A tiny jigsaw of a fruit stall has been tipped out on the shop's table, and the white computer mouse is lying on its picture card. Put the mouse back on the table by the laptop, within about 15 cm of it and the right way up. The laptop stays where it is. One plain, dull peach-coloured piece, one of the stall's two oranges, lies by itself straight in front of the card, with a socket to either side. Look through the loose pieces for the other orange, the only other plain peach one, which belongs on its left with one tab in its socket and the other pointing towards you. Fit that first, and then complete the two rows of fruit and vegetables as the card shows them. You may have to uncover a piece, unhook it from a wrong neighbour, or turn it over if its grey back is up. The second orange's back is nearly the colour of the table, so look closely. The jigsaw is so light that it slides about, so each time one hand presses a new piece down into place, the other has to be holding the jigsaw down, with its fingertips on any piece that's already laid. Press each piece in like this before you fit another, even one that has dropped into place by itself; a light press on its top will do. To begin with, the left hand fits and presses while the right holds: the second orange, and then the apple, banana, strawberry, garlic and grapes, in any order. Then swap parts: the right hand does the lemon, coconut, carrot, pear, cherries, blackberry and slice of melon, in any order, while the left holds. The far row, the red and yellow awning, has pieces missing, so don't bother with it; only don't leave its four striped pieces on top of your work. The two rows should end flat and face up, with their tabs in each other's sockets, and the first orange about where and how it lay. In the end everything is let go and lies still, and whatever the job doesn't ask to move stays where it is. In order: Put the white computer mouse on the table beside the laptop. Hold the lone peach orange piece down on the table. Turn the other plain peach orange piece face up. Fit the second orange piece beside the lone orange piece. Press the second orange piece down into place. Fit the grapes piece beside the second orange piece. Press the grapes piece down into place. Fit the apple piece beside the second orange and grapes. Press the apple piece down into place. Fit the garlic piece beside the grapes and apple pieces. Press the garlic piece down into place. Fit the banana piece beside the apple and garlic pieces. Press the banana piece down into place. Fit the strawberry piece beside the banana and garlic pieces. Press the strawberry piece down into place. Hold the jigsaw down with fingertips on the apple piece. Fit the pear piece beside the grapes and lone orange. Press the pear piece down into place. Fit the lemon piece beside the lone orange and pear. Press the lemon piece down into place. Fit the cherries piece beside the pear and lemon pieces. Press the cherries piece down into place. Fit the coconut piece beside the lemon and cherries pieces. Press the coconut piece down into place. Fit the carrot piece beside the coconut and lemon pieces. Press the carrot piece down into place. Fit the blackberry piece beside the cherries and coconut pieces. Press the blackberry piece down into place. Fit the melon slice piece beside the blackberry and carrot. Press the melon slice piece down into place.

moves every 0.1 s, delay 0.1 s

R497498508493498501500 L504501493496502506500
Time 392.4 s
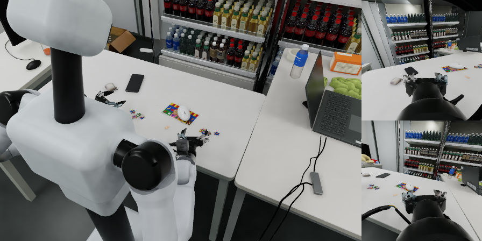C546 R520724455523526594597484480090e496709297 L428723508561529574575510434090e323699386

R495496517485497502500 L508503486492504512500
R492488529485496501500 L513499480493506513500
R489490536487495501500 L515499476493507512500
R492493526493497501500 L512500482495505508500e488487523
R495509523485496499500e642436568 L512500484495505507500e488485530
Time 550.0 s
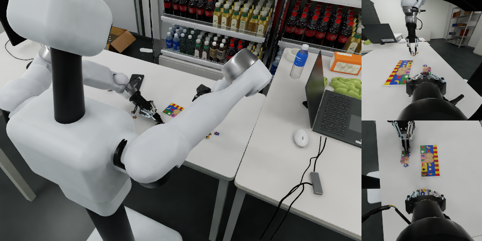C546 R527747473479597515558500581030e548611398 L480747483571550449441501419008e372654481

hold
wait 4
R501501499501500500491
R501501499501500500491
R500501498500500501493
R499500498
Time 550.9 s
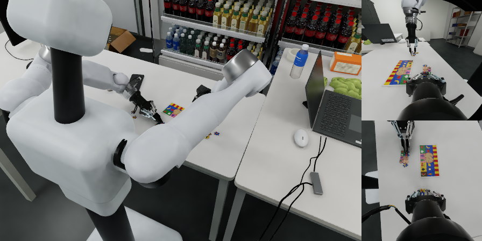C546 R527747474480597516558499581024e548612398 L480747483571550449441501419008e372654481

R500500498
hold
hold
R500494500
R500488500
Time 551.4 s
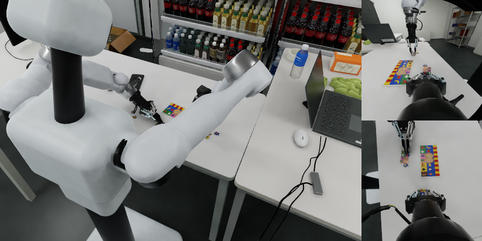C546 R527747473479596516558499581023e549612398 L480747483571550449441501419008e372654481

R499488503
R498492506
R495494506
R494493508
R494493508
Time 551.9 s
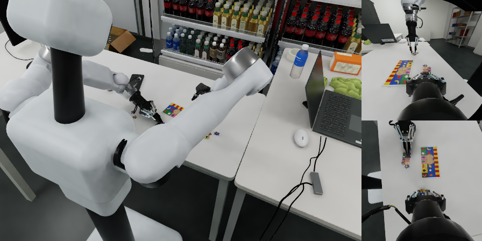C546 R525744473479597515558500581023e548610398 L480747483571550449441501419008e372654481

R496495507
R499496506
R500496505
R500496504
R500497504
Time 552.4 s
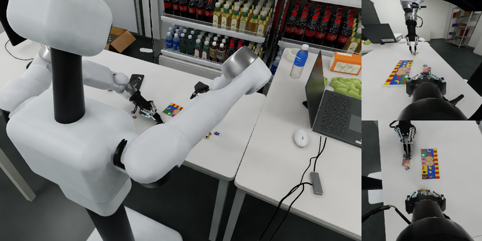C546 R524744474479597515558500581023e547610398 L480747483571550449441501419008e372654481

R500497504
R500497503
R500498502
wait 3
R489497499
R479494498499502500500
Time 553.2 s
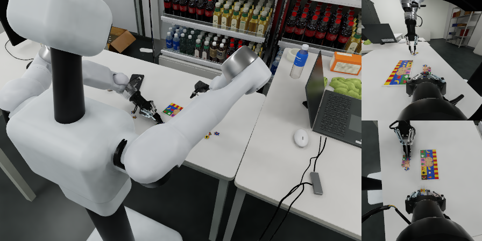C546 R524743475479596516559499581023e547609398 L480747483571550449441501419008e372654481

R467495497
R463498496500501500500
R468500495
R468502494
R467503495500501500500
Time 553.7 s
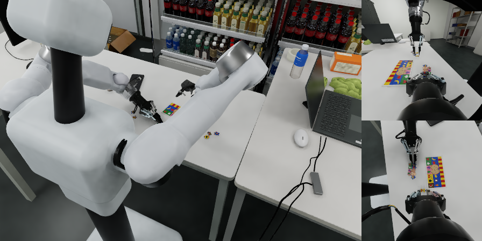C546 R509741474480597516561499579023e545607400 L480747483571550449441501419008e372654481

R468503495
R470505494499501501500
R473505495
R474505494
R480504496500501500500
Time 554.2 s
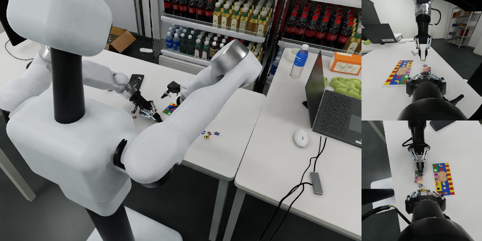C546 R495743473480596517563500578023e542608404 L480747483571550449441501419008e372654481

R484504496
R486504496e492499507
R489504497e491498507
R493504497499501499500
R496504497
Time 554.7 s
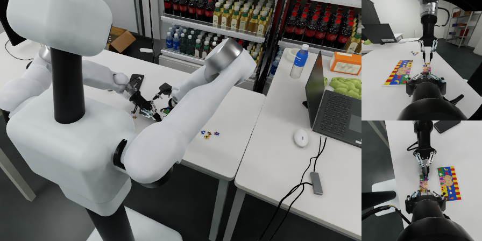C546 R488744472480596517564500577023e539608407 L480747483571550449441501419008e372654481

R494504497
R493505497
R496505498
R499505498
R500503499
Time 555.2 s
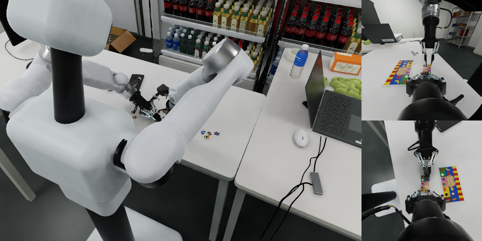C546 R485746472480597517565500576023e538609408 L480747483571550449441501419008e372654481

R500502499
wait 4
R501501499500499500500
R501502499500498500500
R502502500
R502501500
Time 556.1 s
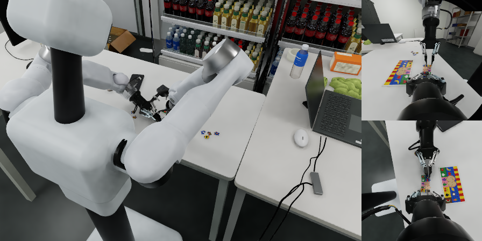C546 R485746471480597517564500577023e538609408 L480747483571550449441501419008e372654481

hold
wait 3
R502500500
hold
hold
hold
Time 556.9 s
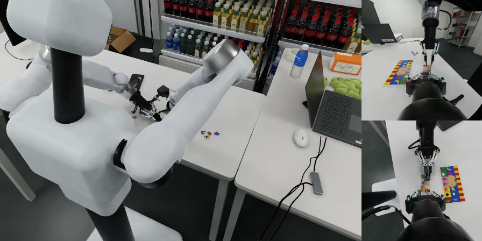C546 R486747471480597516563500577023e538610408 L480747483571550449441501419008e372654481

hold
R500500500500500500506
R500500500500500500506
hold
hold
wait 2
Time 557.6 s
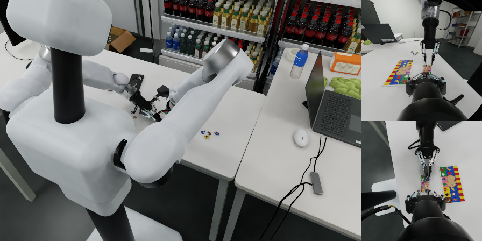C546 R486747471480597516563500577028e538609408 L480747483571550449441501419008e372654481

hold
R500496500
R500492500
R500496498500500500479
R499502495500500501479
R498504495500500501486
R499504497
